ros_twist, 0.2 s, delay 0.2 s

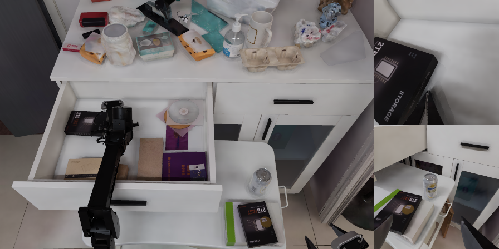R 254 -278 209, 84 48 -26, 50 -87 0, 88. L 568 439 181, 58 55 -60, 50 -83 -26, 0. Camera -33 71 1076, 58 8 -81, 13 -99 0

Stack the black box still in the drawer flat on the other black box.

right_twist: {linear: {x: 0.000, y: 0.000, z: 0.000}, angular: {x: 0.00, y: 0.00, z: 0.00}}
right_gripper: {position: 0.088}
left_twist: {linear: {x: -0.020, y: 0.039, z: 0.009}, angular: {x: 0.06, y: 0.01, z: 0.09}}
left_gripper: {position: 0.000}
